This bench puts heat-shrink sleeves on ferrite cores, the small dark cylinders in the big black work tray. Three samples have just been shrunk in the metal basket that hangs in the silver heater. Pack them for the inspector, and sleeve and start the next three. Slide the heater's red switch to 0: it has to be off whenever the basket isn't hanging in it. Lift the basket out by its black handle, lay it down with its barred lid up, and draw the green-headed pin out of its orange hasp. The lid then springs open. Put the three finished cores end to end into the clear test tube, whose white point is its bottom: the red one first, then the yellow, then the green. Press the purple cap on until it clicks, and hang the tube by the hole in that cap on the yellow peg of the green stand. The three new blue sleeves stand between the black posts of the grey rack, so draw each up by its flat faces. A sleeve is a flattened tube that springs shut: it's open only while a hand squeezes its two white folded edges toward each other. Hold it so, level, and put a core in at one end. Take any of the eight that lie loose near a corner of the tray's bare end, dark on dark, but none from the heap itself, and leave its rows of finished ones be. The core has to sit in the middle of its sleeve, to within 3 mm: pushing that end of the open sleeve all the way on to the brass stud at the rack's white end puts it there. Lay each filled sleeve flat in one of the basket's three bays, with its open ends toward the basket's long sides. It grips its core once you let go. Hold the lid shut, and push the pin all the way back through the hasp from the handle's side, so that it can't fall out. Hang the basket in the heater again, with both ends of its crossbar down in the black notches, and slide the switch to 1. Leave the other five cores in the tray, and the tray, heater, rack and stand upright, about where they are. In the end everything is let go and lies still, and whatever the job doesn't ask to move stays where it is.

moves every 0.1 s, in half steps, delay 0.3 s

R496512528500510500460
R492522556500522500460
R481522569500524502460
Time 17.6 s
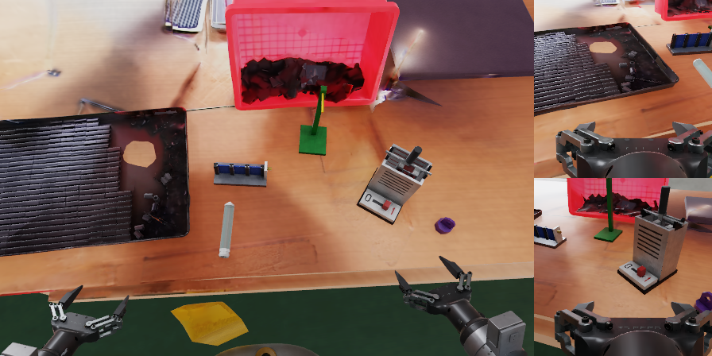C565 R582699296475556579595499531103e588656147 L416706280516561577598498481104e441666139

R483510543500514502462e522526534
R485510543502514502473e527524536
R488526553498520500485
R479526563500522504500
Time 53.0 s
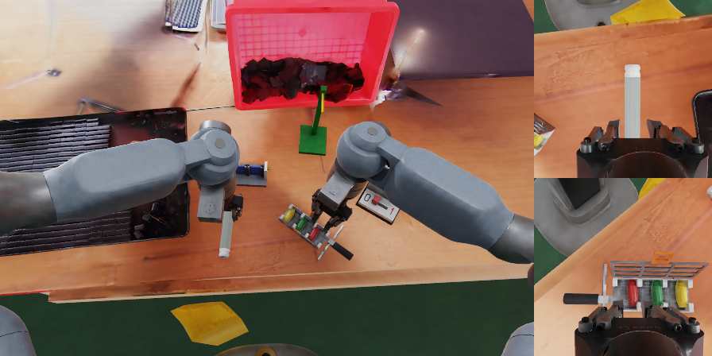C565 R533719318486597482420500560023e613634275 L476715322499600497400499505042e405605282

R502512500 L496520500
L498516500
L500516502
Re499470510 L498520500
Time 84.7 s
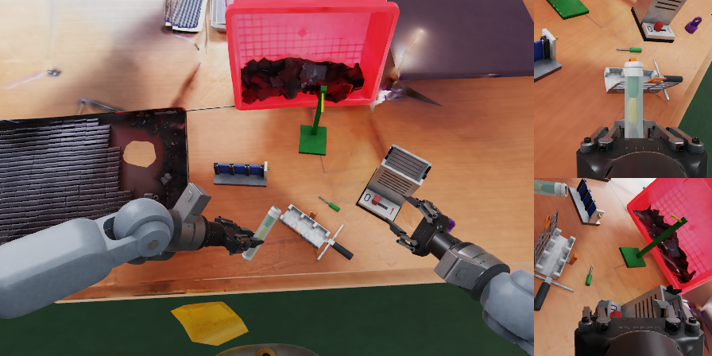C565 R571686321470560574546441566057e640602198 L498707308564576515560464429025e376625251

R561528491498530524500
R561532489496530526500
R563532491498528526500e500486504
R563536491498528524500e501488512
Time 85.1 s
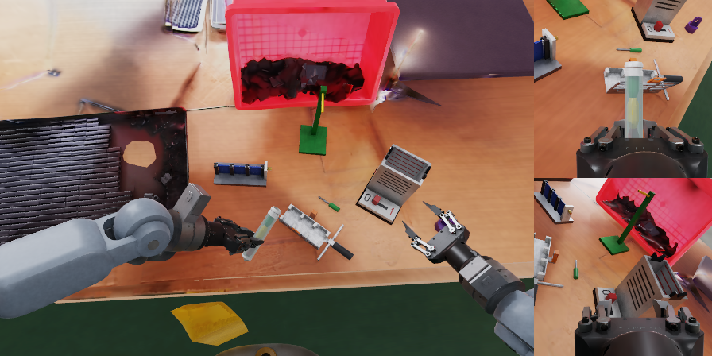C565 R584691320476555580572455553057e639600194 L498707308564576515560464429025e376625251

R563542489496530524500
R559546488496530526500
R559552488496528526500
R537534493497516514500
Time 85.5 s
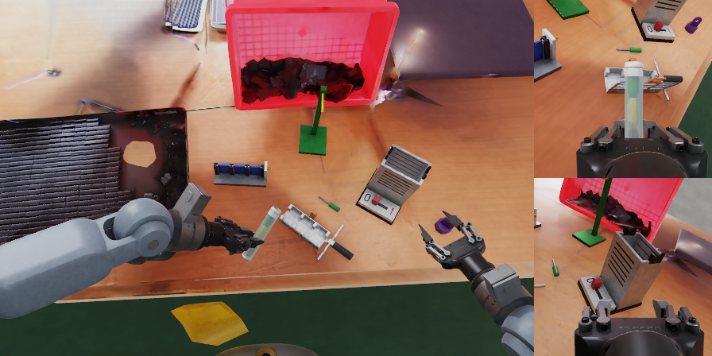C565 R595696319482552584587468539057e639598194 L498707308564576515560464429025e376625251

R535536493499514510500
R537542495501518516500
R539548491497518516500
R533540494497514512500
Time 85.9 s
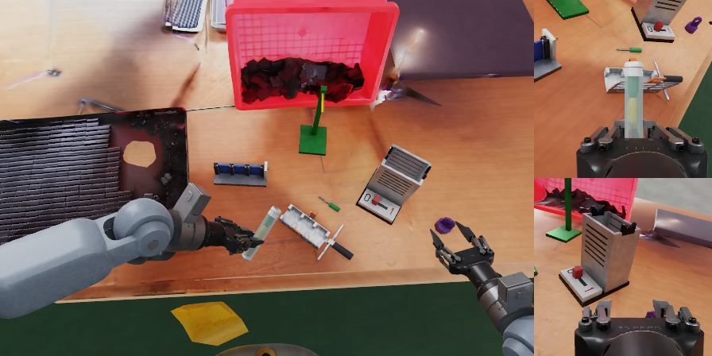C565 R604704317488551585596483524057e640600197 L498707308564576515560464429025e376625251

R522534496499510508500
R518532495498508506500
R516526495498508506500
R512518497500506506500
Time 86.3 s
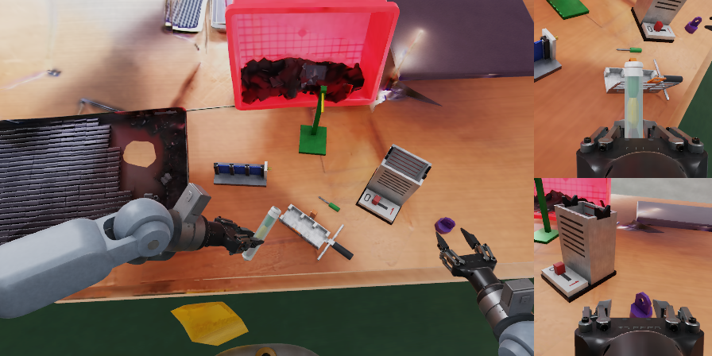C565 R611713317493550587599494512057e641602203 L498707308564576515560464429025e376625251

R508516495
R508514497500504502500
R508514497500504504500
R506514496
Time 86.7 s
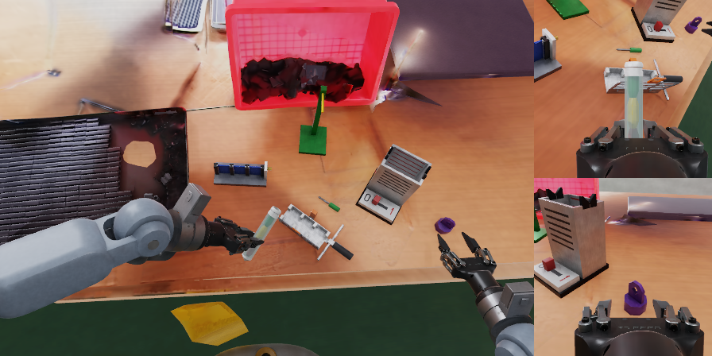C565 R613716316494550586600497508057e642604206 L498707308564576515560464429025e376625251

R508514497498504502500
R506510498
R500504498
hold
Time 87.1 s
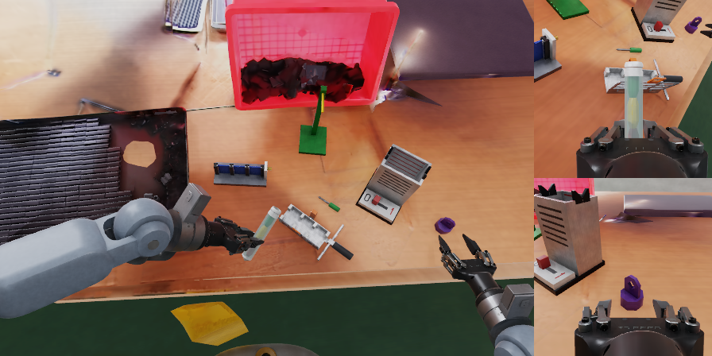C565 R615719316496550587600499505057e642605208 L498707308564576515560464429025e376625251

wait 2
R499508512
R498516524
R498518530502498500500
R500514526
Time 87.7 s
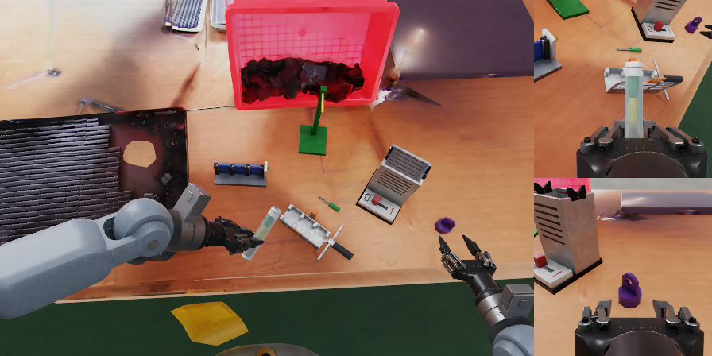C565 R615720316496551586600500504057e642606210 L498707308564576515560464429025e376625251

R502512520
R501504514
R501504512
R501504512
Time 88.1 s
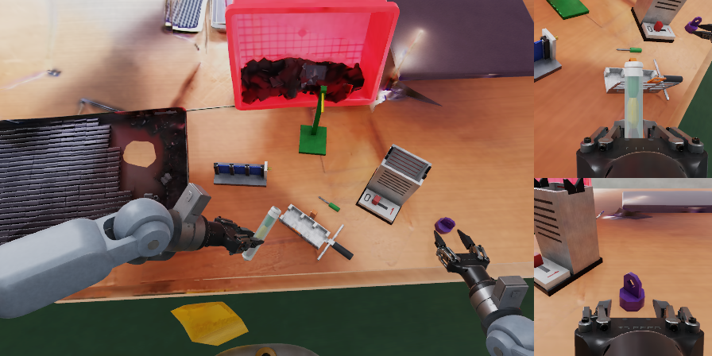C565 R615723321495550586600500505057e642608215 L498707308564576515560464429025e376625251

R499504514
R501504514
R501504516
R501504514
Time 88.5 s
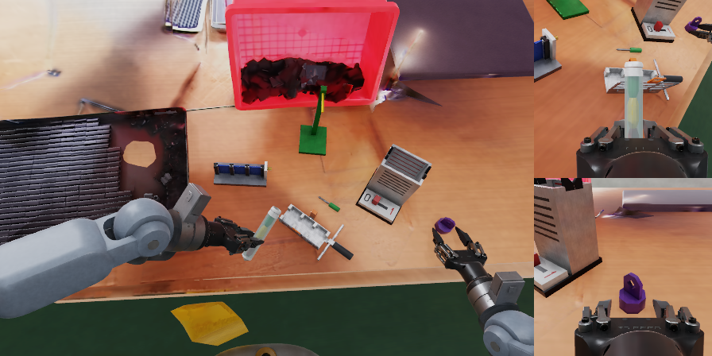C565 R615724323495550586600500505057e642610218 L498707308564576515560464429025e376625251

R499500508
R500498504
hold
hold
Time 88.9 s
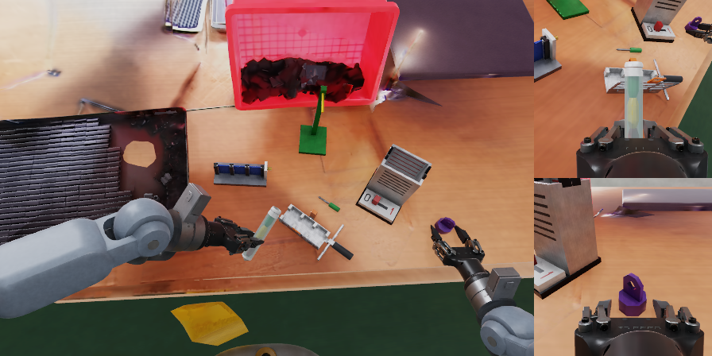C565 R615726325495550586600500505057e642611219 L498707308564576515560464429025e376625251

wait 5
R500500500500498500460 L514482521515496493490
R500500500500498500460 L527464542527492486490
R502500500500500500460 L531458546529490484490
R500500500498500500464 L531458546529490484490
R500470500498500500464 L533462547531490484490
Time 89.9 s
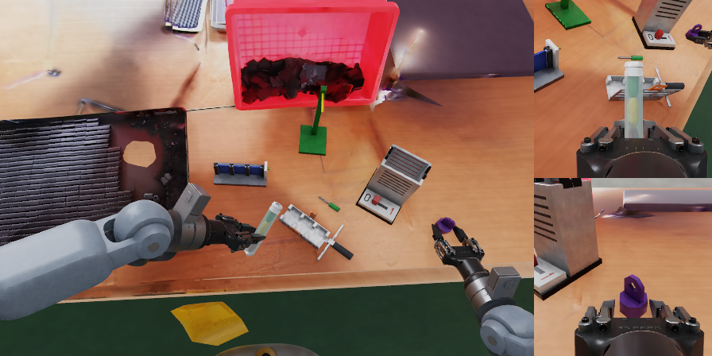C565 R615725325495550587600500506037e642610219 L501704313567570525561468427025e375626250

R498440500500500502464 L533466545531490484490
R496450504 L522482522517496491490
R486452505 L519486517513496493490
R482442503500496500490 L520482530519494491490
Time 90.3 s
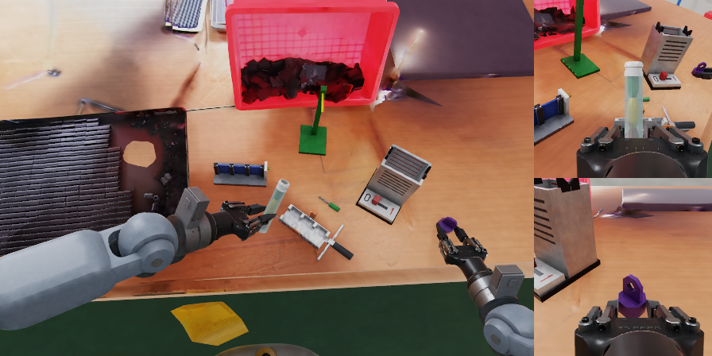C565 R616720325496551586600500505037e642608215 L506696324571555545564478426025e376629250

R481426507 L524484532521494490490
R479426506500494502490 L520488532519494489490
R475426506500494502490 L520490532519494489490
R479424506e489474459 L520492534519492491490
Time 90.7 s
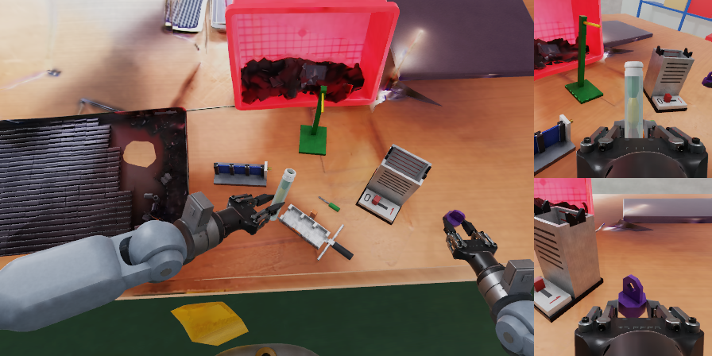C565 R614709326495551586600500506037e641604205 L510692329572544553565483426025e378632252

R482454505e493480481 L513498519510496495490
R478458502500494502490 L513500517513496493490
R474450502498492502490 L514494529519494491490
R469428510500494500490 L522500530519494491490
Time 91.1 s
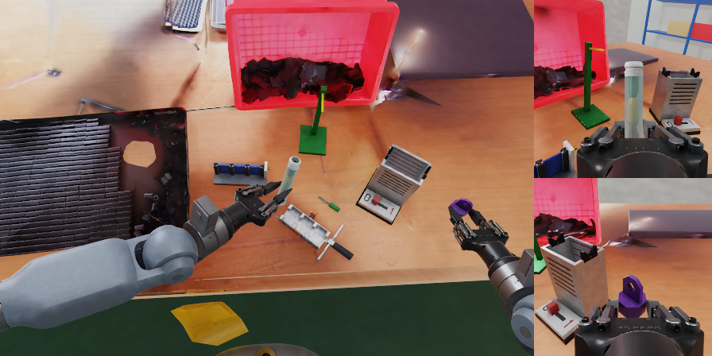C565 R610695327492550586600501508037e640601195 L514690335572533561567488427025e381637254

R475454508 L510500521510496495490e516532503
R469458510500494502490 L511504519510496495490e518534501
R461454509498492502490 L514494531517492491490
R453436514500490502490 L522496534521492490490
